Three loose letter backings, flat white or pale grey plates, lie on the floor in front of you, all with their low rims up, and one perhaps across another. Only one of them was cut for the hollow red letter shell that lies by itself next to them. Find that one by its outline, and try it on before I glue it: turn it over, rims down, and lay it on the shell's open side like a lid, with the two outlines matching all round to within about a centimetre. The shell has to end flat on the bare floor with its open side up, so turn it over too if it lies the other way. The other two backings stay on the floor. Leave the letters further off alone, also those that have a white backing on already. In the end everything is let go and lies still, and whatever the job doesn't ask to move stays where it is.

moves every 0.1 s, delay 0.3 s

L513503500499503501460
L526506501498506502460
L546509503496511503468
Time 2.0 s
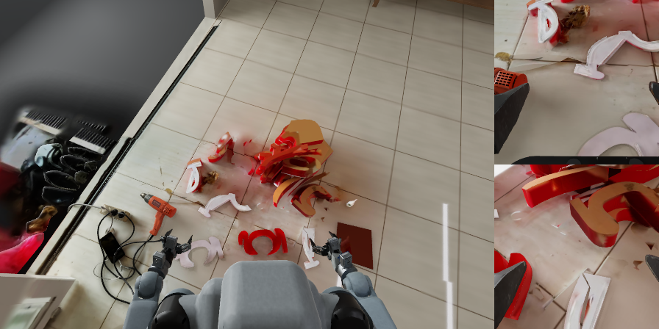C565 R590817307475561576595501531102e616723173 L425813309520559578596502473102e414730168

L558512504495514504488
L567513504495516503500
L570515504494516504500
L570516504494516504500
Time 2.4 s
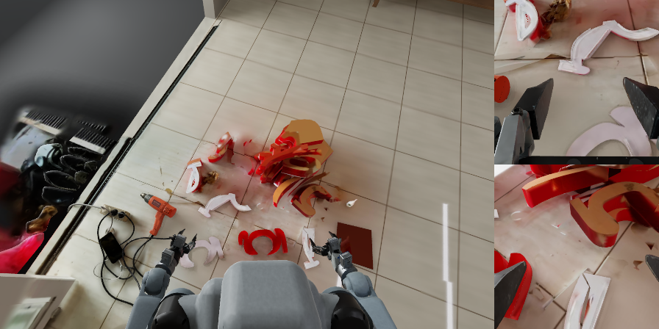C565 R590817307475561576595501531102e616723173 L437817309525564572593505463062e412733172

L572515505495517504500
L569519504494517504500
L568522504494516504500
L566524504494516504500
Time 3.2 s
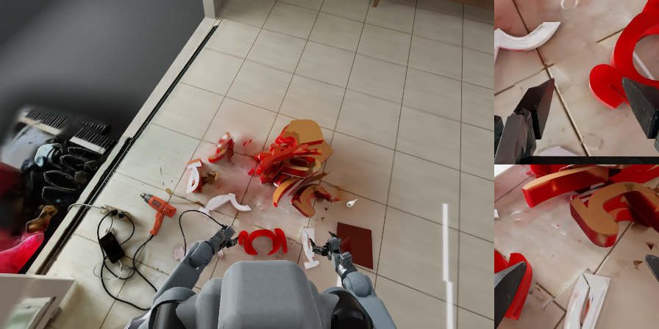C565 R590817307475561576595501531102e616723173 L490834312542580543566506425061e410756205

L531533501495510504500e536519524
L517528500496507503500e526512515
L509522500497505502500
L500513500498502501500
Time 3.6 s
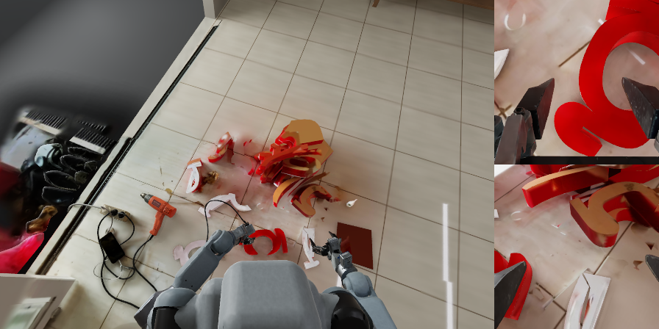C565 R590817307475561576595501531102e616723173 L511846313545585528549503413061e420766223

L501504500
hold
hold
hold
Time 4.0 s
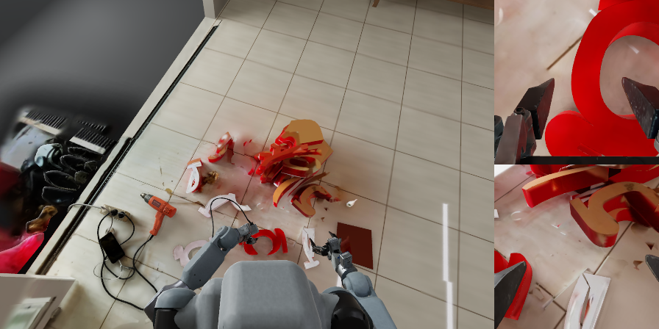C565 R590817307475561576595501531102e616723173 L514853314544587523544501410061e426769227

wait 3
L500506501
L500512502
L499518503
L499521503
L499522501e512504499
L499522500e512504498
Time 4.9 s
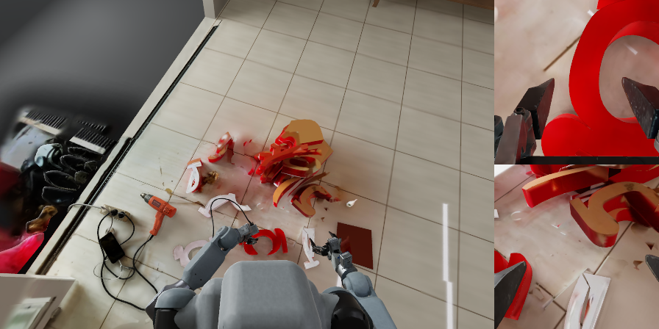C565 R590817307475561576595501531102e616723173 L515857314545587522544501410061e428769227

L499518499
L497515498
L498509500
L499505501
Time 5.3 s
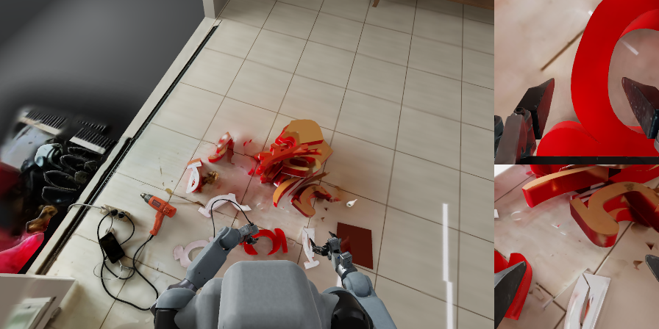C565 R590817307475561576595501531102e616723173 L515865314545587522544500410061e431771228

L499502502501500501460
L499501502501500501460
L500500501500500500469
L499500500500500500481
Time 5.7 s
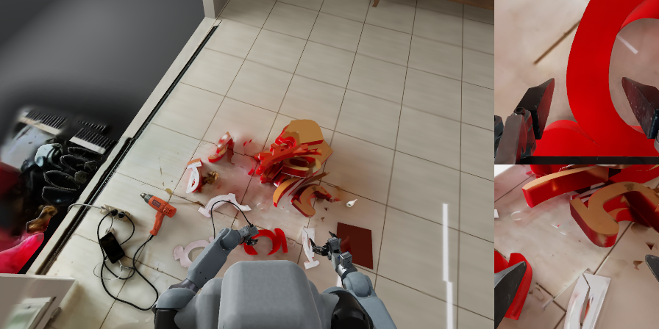C565 R590817307475561576595501531102e616723173 L515867314545587522544500410056e432771228

L499500500500500500481
L500500500500500500481
R498499502499499502460 L500488500
R495498505498498503460 L499476500
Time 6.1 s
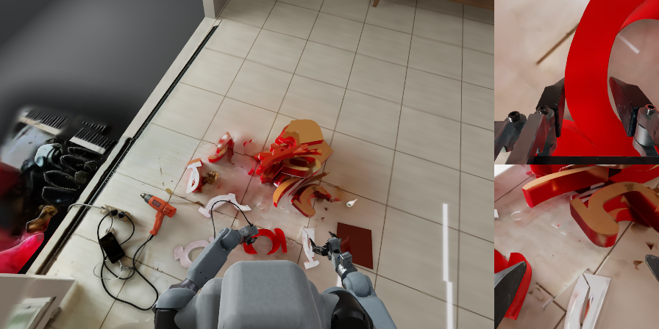C565 R590817307475561576595501531102e616723173 L515867314544587522544501410039e432771228

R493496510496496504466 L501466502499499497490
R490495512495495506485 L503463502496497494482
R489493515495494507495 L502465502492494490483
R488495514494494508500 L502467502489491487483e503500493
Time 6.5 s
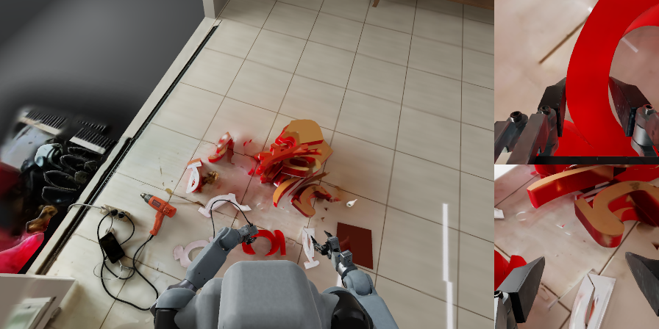C565 R588817308471562573594505533068e617723175 L514862314545587521544499410037e430770227

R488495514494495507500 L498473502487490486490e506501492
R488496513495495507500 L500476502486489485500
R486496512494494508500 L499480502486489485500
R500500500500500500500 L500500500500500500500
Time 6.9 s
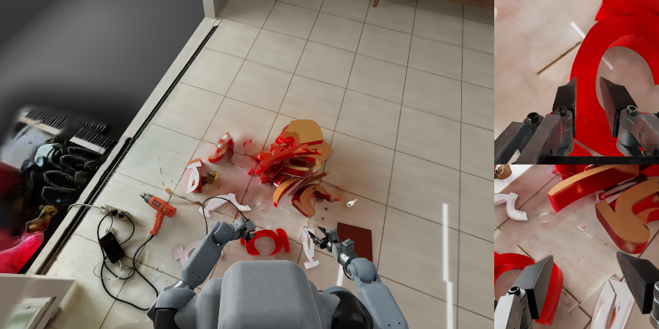C565 R582815314458564564590520540059e624725183 L516847313559580513551476418020e430770225

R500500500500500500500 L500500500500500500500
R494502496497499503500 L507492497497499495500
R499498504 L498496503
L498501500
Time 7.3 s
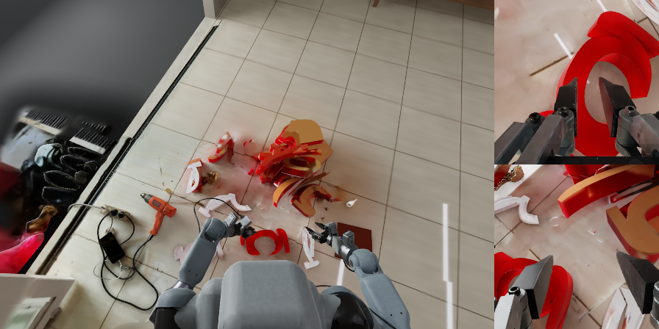C565 R580814315452564560587525542059e627726188 L516844314565575511554464424020e431770224

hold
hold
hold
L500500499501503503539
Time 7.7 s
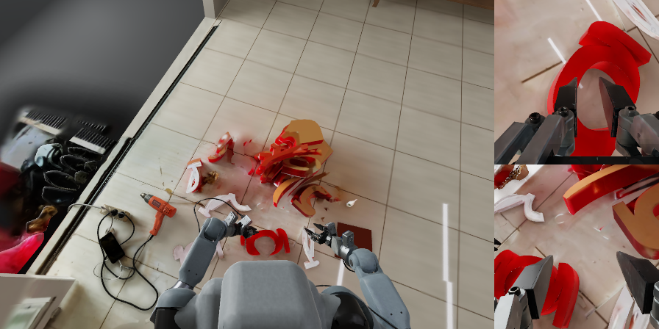C565 R579814315451564559586527542059e627726189 L517842314568573511553462425020e433771224

L502497499502505506539
L508499501504508509528e545510495
L511502503505509510510
L508508502506512512500
L510509502506513513500
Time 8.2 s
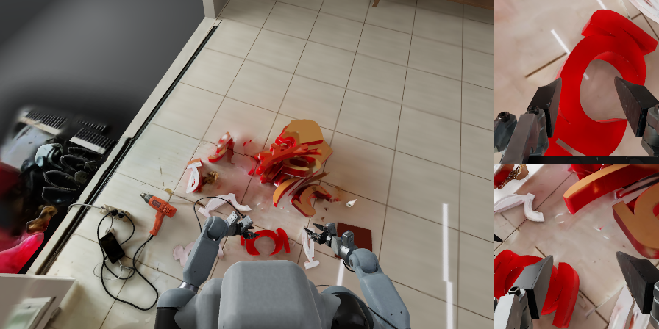C565 R579814315451564559586527542059e627726189 L518843313561579508551468420056e440772224

L510512500505513513500
L510512500505513512500
L506513500506513513500
L507513499505512513500
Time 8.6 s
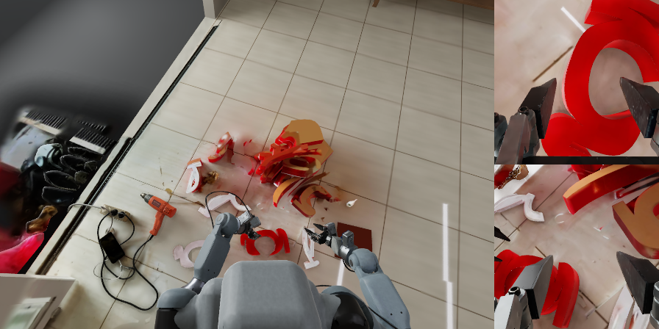C565 R579814315451564559586527542059e627726189 L520847314546588505540484410058e447774228

L507510499504510511500
L505509499503509509500
L502507500503507506500
L501505500502505504500
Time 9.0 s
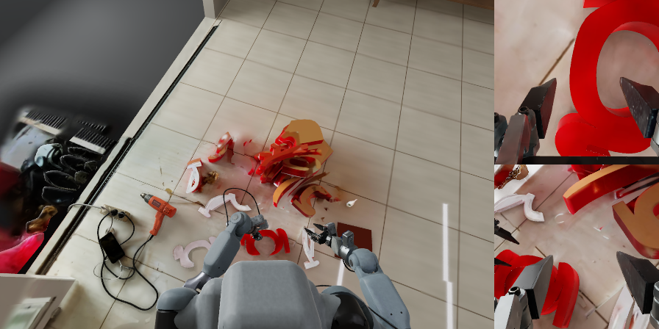C565 R579814315451564559586527542059e627726189 L522852315530595505526497404058e450774234

L500503500501502502500
hold
hold
hold
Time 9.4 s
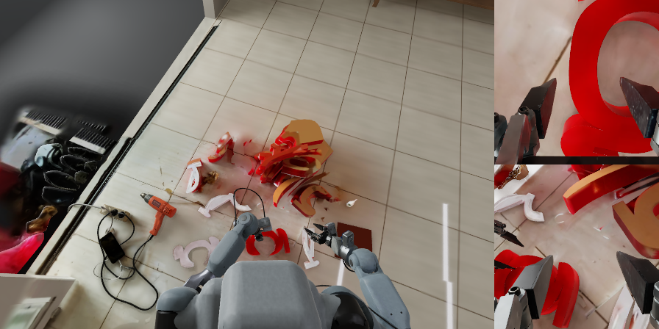C565 R579814315451564559586527542059e627726189 L522854314524597506520501402058e452774237

L500505502
L500511503
L500518502
L499521502
L499522501
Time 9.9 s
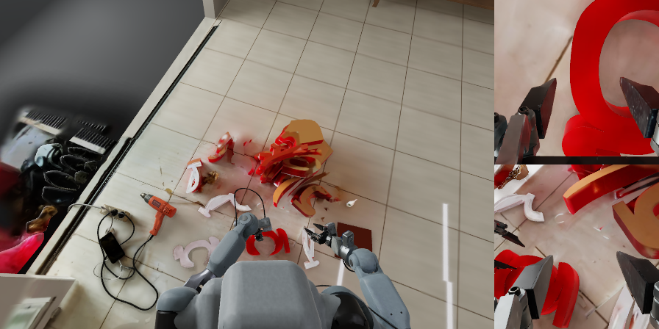C565 R579814315451564559586527542059e627726189 L523856315524597506519501402058e452774237

L498521500
L499516500
L499513500
L500508500
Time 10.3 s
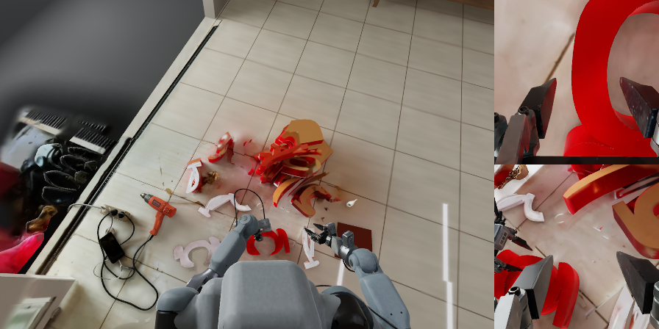C565 R579814315451564559586527542059e627726189 L522864315524597506519502402058e455774237

L500505500
L500501501500500500460
L501500501500500500460
L500499501500500500469
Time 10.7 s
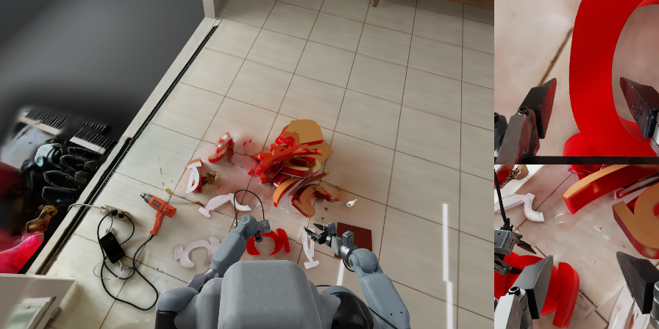C565 R579814315451564559586527542058e627726189 L522868315524597506520501402058e456774237

L500500501500500500482
L500500501500500500482
L500499501500500500482
R496498501498499502500 L500487501
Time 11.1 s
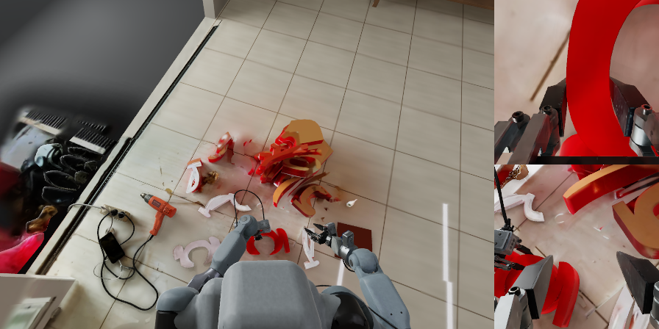C565 R579814315451564559586527542058e627727189 L522868315524597506520501402036e456774237

R492497502497498504500 L500474501
R487494505495496507500 L501462503505503497490
R483494505493496509500e516497524 L502457503508506495490
R483493506493495510500e518496528 L500458501512508493490
R481494503492494510500 L500458502515511490490
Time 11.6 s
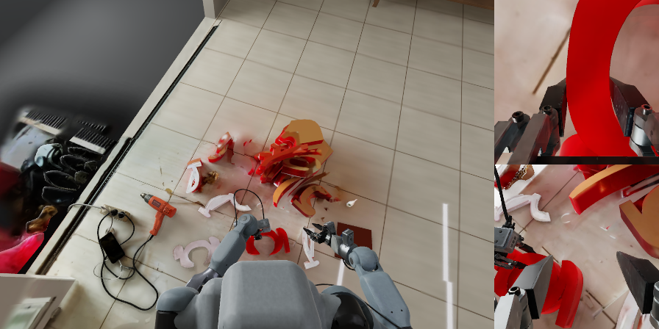C565 R576813315446564555584533543058e628727191 L522862315524597506519501402036e453774236

R482495504492495511500 L498461499516512489490
R480494505492495511500 L496463501518511488490
R481495505492496510500e514496533 L496465499517512488490
R481494505492495511500e515493535 L494468498517512489490e460485479
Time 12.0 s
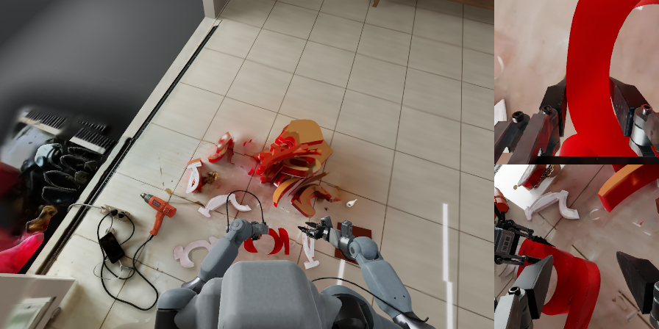C565 R567810316433560544574551544058e634727202 L521847316536591518507517402036e442773228

R481497501491494510500 L493469500517511489490e460483482
R481497502491495510500 L492471498517512489490
R479494504492496511500e501507528 L492473498517512489490
R479495503492496511500e502504530 L491475498517512490490
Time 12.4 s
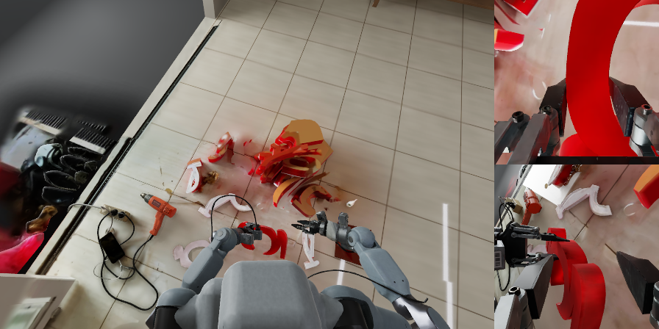C565 R557807317420552529559569541058e637728215 L519832316557575533494544411036e426767217

R481497501492495510500 L491476498516512489490
R481497501492495511500 L490477498516512489490
R479497501492495512500 L488480499516511490490
R480498501491495511500e499503533 L488482498516511490490
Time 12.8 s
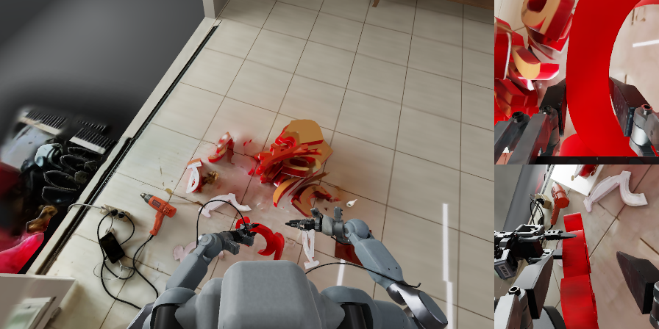C565 R549804317411542520546581536058e637731224 L518822315573558538488564424036e414761212

R480498500491495511500e501498536 L488482498516512489490
R481499499492495510500 L487484499516512490490
R480500497492495510500 L487483502517511490490e482491526
R479499497492495511500e492504533 L487483502516511490490e470482542
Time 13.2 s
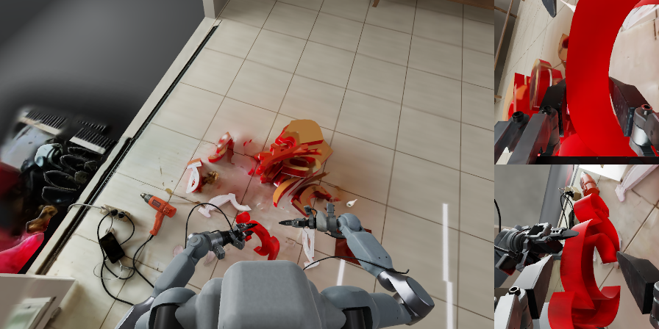C565 R539802317403525507526593526058e634736237 L514811313589532534489585448036e405755215

R480500496492495510500e491503533 L488486498515512491490
R481502496492495509500 L491487498515512491490
R484502496493496508500 L494492498512510492490e491490542
R487502497494496507500e489505521 L494495501510508493490e497495535
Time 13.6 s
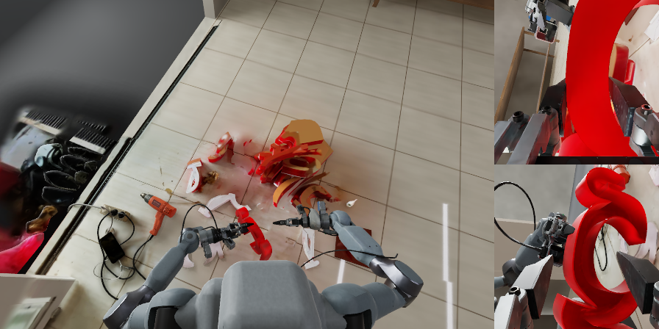C565 R531800315401511499511598517058e631738247 L510803313596513526495595469036e399751224

R492502498496497504500e494500519 L498501502508506496490
R494502499498498502500 L501504504505504497490
R497501499 L502501503502502498490
Le498496509
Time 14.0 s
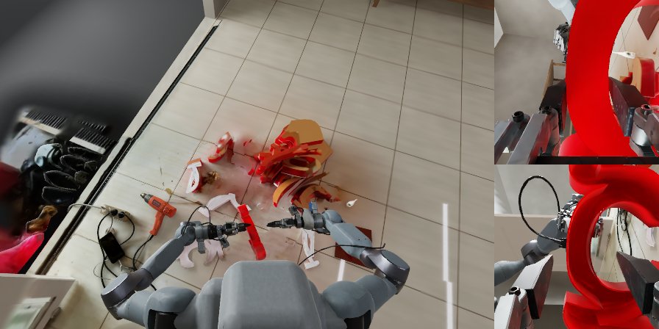C565 R524800313400498492498600507058e627740256 L507800312599498512503599488036e395748239

Le496495506
hold
hold
hold
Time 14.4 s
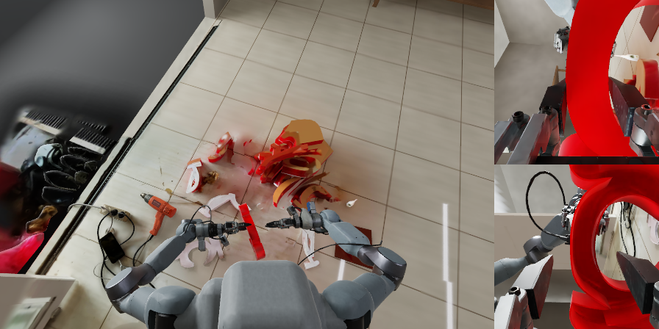C565 R524800313400498492497600507058e626741258 L508800312599496510505599490036e396749243

R494499496
R488498492500501500500
R481495488
R477495486e503494503 Le493489514
R476495488e502494509 Le492487518
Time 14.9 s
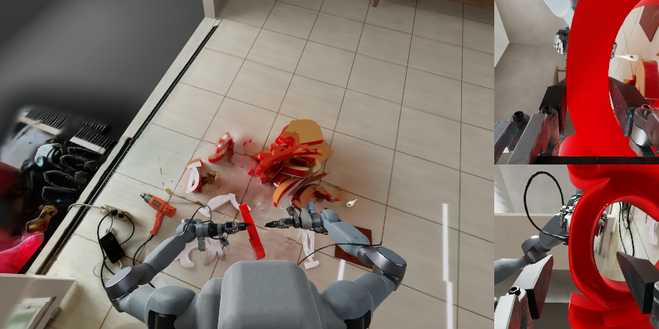C565 R521800312400498492498600507058e626740258 L508800312599496510505599490036e395747244

R477498488 L500502498
R482499491 L501501498
R485498493
R490499495e500495510 Le496491512
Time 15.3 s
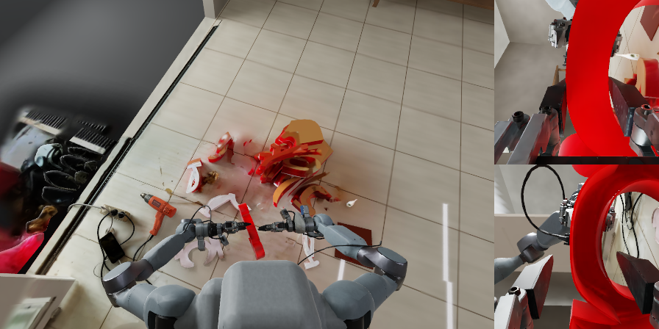C565 R513800308400498493498600507058e626740259 L508800313599496510505599490036e393745248

R494498497e501492513 Le495489515
R498500497501499500460
R500500498501500500460
R500500499500500500468
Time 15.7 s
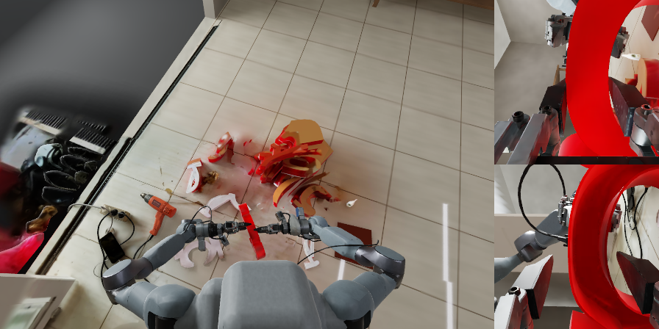C565 R508799306400497493497600507058e626739260 L508800313599496511505599490036e393743250

R499498499500500501482
R499498499500500501482
R499498499500500501482
R499498499 L500501500500500501524
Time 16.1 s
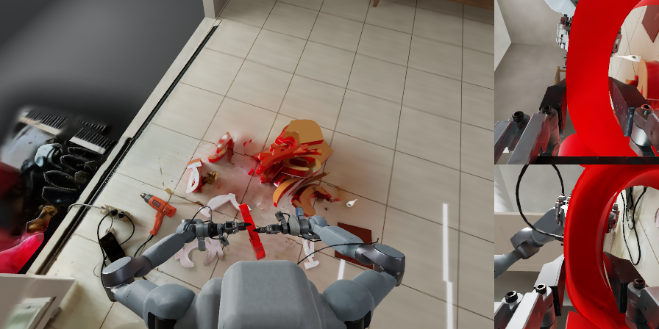C565 R508800306400498493497600508034e626738262 L508799312599495510506599490036e392742252

R500498499 L500501500500500501524
R499498499 L500500500500500500519
R499499499 L500498500500500499506
R499499499 L500498500
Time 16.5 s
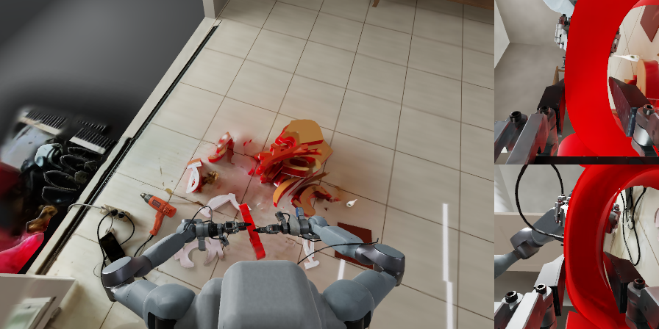C565 R509800306400498493497600508034e626738262 L508800312599496510505599490045e392742252

L501498500
L501498500
L501498500
R504496501 L494498497
R509493502 L487498495
R515496501503497498490 L475501491497498501500
R517499500507495497490e506484514 L469503488494496503500e480476493
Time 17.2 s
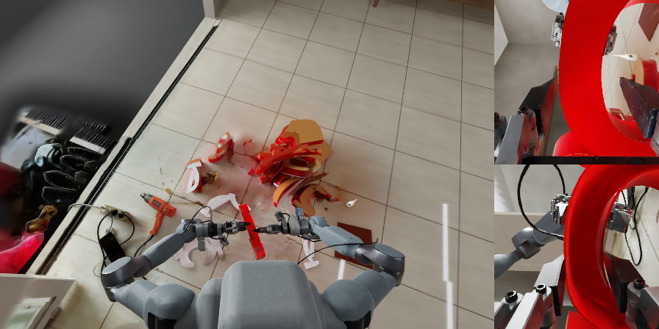C565 R508799306400497493496600507034e626738262 L508800313599496510505599490057e391741251

R517504500512491495490e503482520 L465504486489494505500e475468490
R518510497515488492490 L465503485486494506500
R516512498517488492490 L466503484485493506500
R514511497517487493490 L467506484484492507500
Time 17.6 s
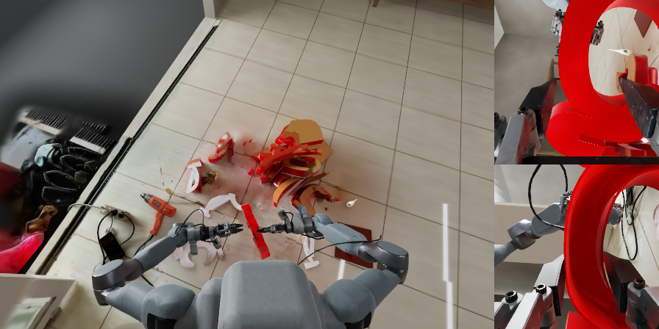C565 R515799304401502484499599517034e628734265 L495802310599502517501598482057e385733247

R513513496517486492490 L467508484483492507500
R511513497518486492490 L467509486484492506500
R510513496518486493490 L467512487484492506500
R509512494518486493490 L467514487483491507500
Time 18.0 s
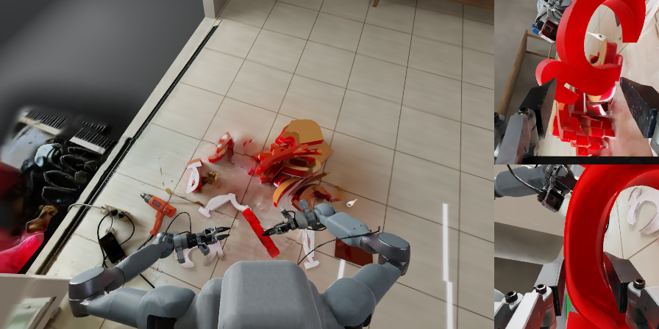C565 R521805302407519468505591541034e628729271 L479805306595517527495591459057e377720241

R508514494518486493490e501486511 L468516489483491507500
R507513493517486493490e501486510 L470518490484492507500
R507515493517486493490 L471521492484492507500
R506516493517486493490 L472523494484491507500
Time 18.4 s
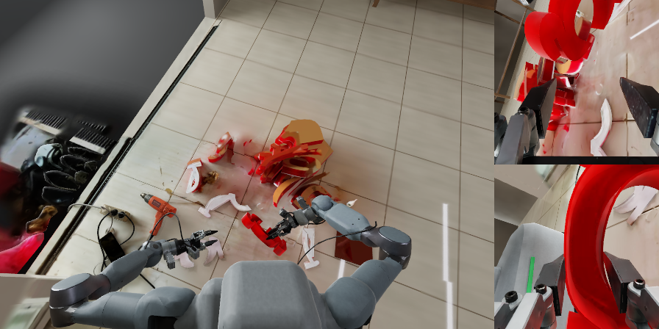C565 R525812299418539457503577564034e628725275 L464812302588534534493578438057e373709237

R506517493518486493490 L474525496484491507500
R506517493518486493490 L475527497485491507500
R505518492517486493490 L476529499485491507500
R504519492517486493490 L476532500484491508500
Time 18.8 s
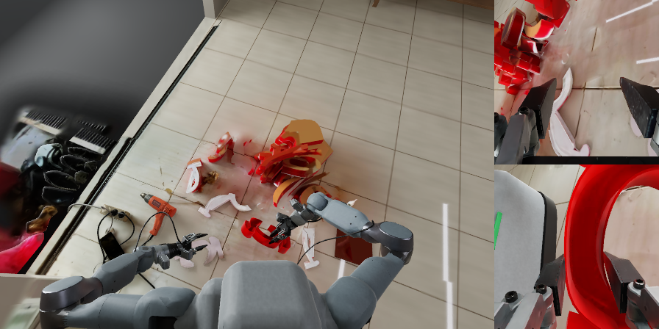C565 R529821296433559454495558582034e628721278 L453822300579552534496560420057e371704236

R504521492517485493490 L480533503485491508500
R503522492517485493490 L483534503485491507500
R502526493517486493490e497506500 L486536503484491507500
R501529492517486494490e495510500 L486537504484491508500
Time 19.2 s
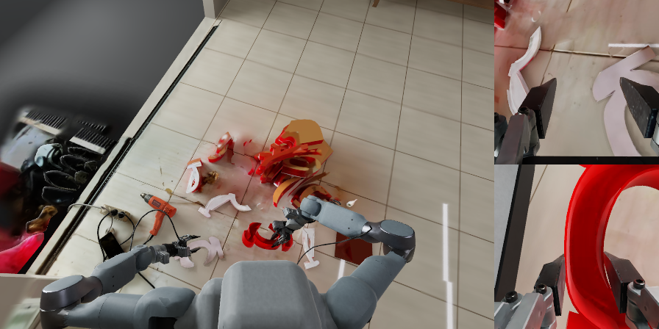C565 R533831294450577460482536591034e628719279 L443835300567567530502539408057e372706237

R500532492516486494490 L490535505485492507500
R500534492516486493490 L492535505486492507500
R499534494513489494490 L494531505489492506500
R499532493510491496490 L496525504491494505500
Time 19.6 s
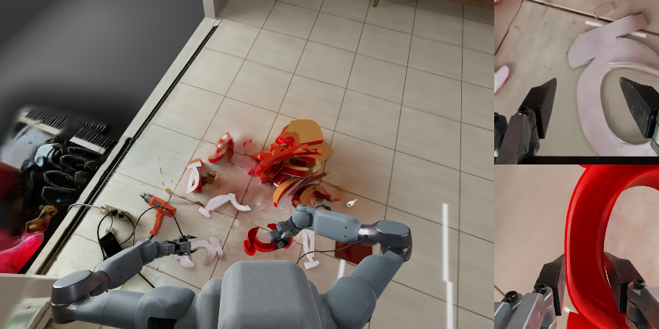C565 R535842293464589471468517593034e627721280 L438849300558579521510519402057e374712240

R501530497507494497490 L497518503493496504500
R503529499505496497490 L499512504495497502500
R502517501503498498490e495512496 L499506502498498501500e503507498
R502506500e500506495 L498502502e501504496
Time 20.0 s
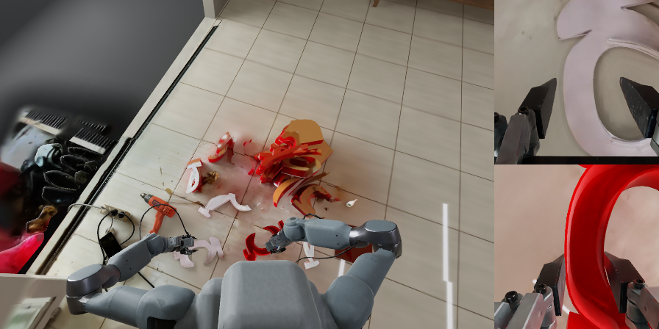C565 R534855291474595483454503589034e622726282 L436861300549586513518504402057e377720244

R500500502
R501500503
R501500503
R501500503
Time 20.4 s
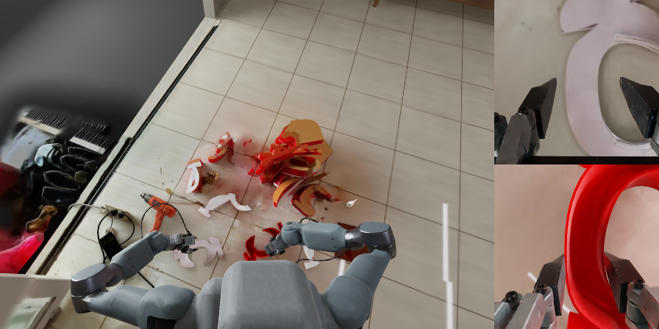C565 R534861290477596485451502587034e619730282 L435863301548587511521501402057e379723245

R501500503
R501500502
hold
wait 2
R499503501
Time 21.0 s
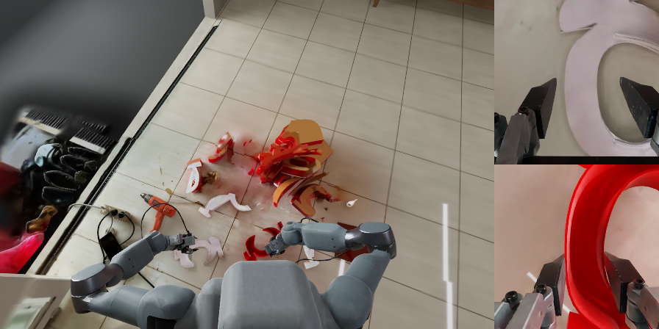C565 R535861290477596486451501587034e619730282 L435863301548587511521501402057e379723245

R499506502
R498504501
R498504500
R497506500
R498505499
R498505499
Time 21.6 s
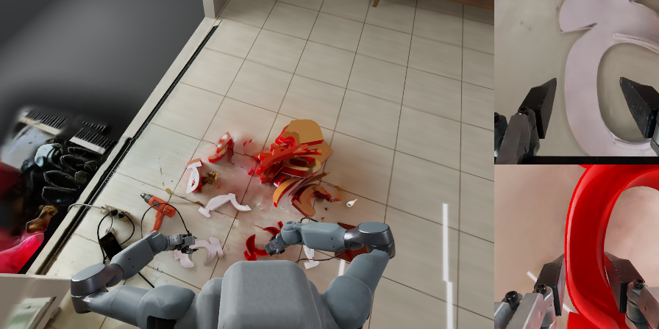C565 R535863291477596486452501588034e619730282 L435863301548587511521501402057e379723245

R498506499
R498506499
R499505498
R499504498
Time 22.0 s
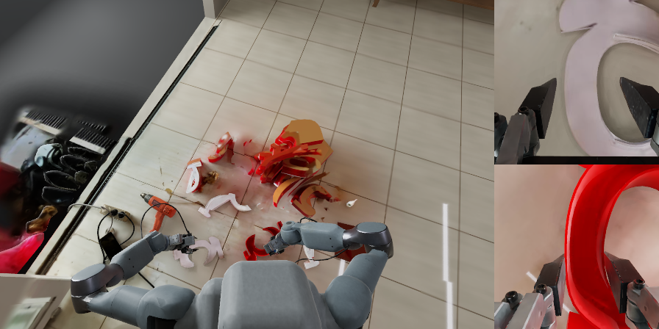C565 R535865292477596486452501588034e618732282 L435863301548587511521501402057e379723245

R498504498
R498504499
R499504499
R500505498
